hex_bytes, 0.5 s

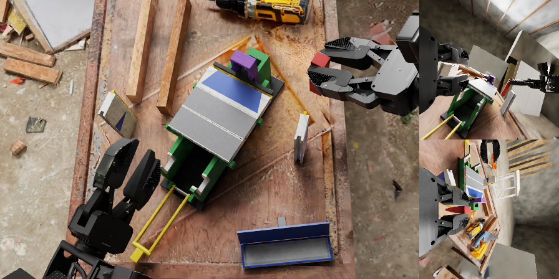R 64 686 362, -75 42 51, 56 0 83, 22. L -229 691 231, 41 3 91, 38 90 -20, 30. Camera 849, -16 93 33, 99 17 0

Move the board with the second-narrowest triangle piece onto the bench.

800800800800800800EE69FE8DC96081D864C55A1D
